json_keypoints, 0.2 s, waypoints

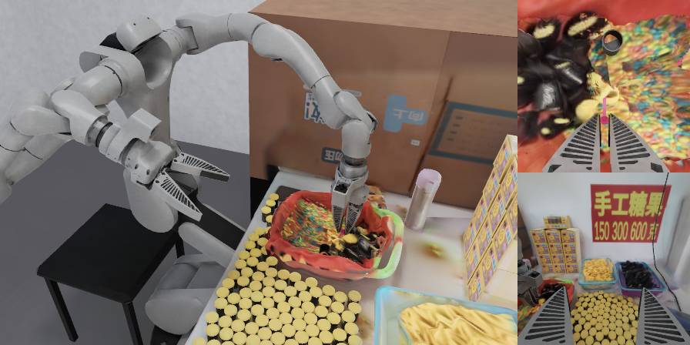R 350 -332 378, 92 1 -38, 0 -100 -1, 119. L 583 36 47, -1 -1 -100, -99 17 0, 14. Camera 670 -939 896, -28 78 -56, 94 34 0
{"right": {"points": [239.5, -333.1, 423.4, 350.2, -263.1, 378.1, 350.6, -401.8, 377.2]}, "left": {"points": [584.1, 36.8, 166.9, 566.8, 39.1, 47.0, 600.0, 33.3, 46.8]}}

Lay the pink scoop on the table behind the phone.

{"left": {"points": [584.6, 36.7, 168.1, 571.0, 38.5, 48.1, 597.6, 33.8, 48.1]}}
